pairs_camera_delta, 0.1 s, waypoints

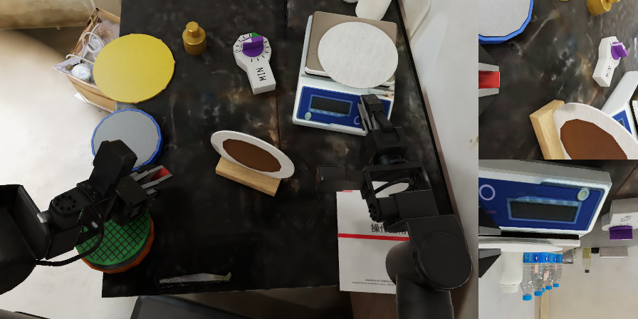R 242 -102 718, -9 -86 50, -1 -50 -87, 15. L -147 33 709, 51 -28 81, 73 64 -23, 18. Camera 719, 0 -36 -93

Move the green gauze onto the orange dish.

R: position x=+0 y=+0 z=+0 rotation rx=+0.1 ry=+0.3 rz=+0.6 grip=+1 | L: position x=+0 y=+14 z=+14 rotation rx=-0.6 ry=-0.2 rz=-0.9 grip=-18
